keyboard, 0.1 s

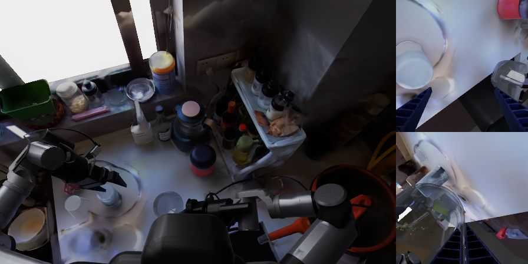R -67 1029 186, -82 56 6, 41 67 -62, 5. L -285 964 283, 52 85 -4, 85 -52 2, 102. Camera 1169, 2 88 47, 100 -2 0

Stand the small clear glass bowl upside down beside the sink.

R> a2 r9 w5 i3 q2 j4 x5 L> d11 r7 s3 l5 z2
